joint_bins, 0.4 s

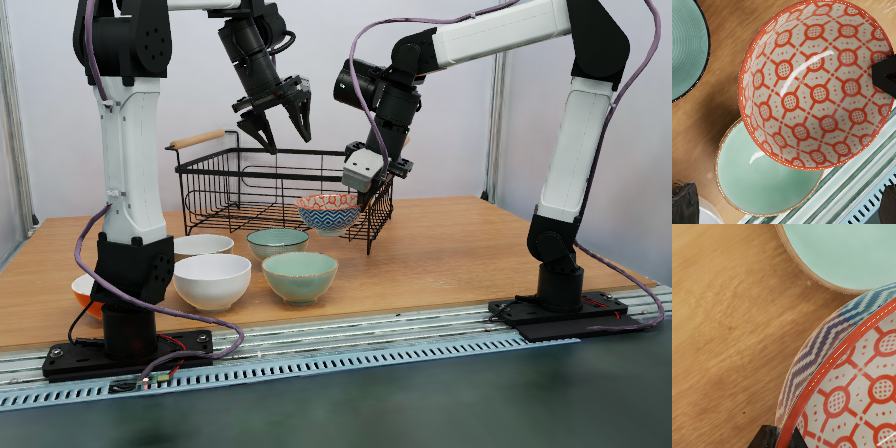R joints 56 81 66 -57 -1 -94, 171 -49 142, 16 27 -95, 48 82 31, 3. L joints -37 92 98 -82 20 -3, 222 62 241, -4 -40 -91, -59 -73 35, 65. Camera -742 226 371, 94 -24 -26, -24 -97 0

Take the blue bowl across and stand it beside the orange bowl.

128 128 128 128 128 128 0 133 126 68 187 135 133 178
